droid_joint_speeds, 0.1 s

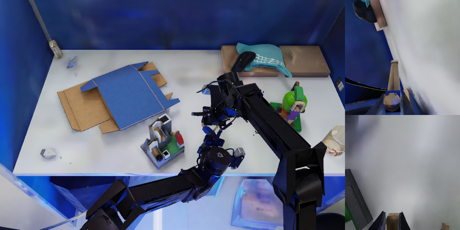R joints 14 124 108 -50 -18 11, 494 -136 84, 28 37 -88, 14 -93 -35, 11. L joints -57 138 96 19 -39 88, 441 -153 79, 91 -25 -33, -26 27 -93, 14. Camera -6 3 854, 57 -3 -82, -6 -100 0

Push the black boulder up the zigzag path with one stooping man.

[0.00, 0.00, 0.00, 0.00, 0.00, 0.01, 1.00, 0.00, 0.00, 0.00, 0.00, -0.01, 0.01, 1.00]
